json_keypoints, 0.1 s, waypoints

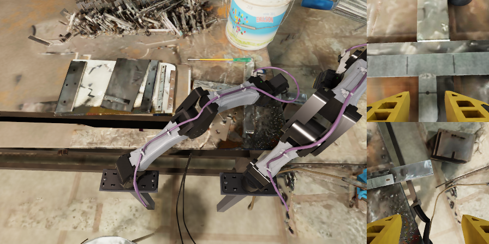R 297 -479 181, 44 -16 -88, -34 -94 0, 56. L 364 -248 27, 62 -5 -79, -13 -99 -4, 31. Camera -197 25 803, 48 0 -88, 3 -100 1
{"right": {"points": [244.0, -459.5, 287.0, 309.7, -442.9, 180.9, 284.1, -514.3, 181.0]}, "left": {"points": [290.4, -241.9, 121.0, 360.8, -273.6, 25.7, 367.6, -222.7, 27.6]}}

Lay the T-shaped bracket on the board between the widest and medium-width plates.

{"right": {"points": [243.6, -459.3, 286.6, 309.9, -442.6, 180.8, 283.9, -514.5, 180.8]}, "left": {"points": [291.5, -238.8, 102.5, 361.0, -274.2, 7.9, 367.6, -224.0, 7.6]}}
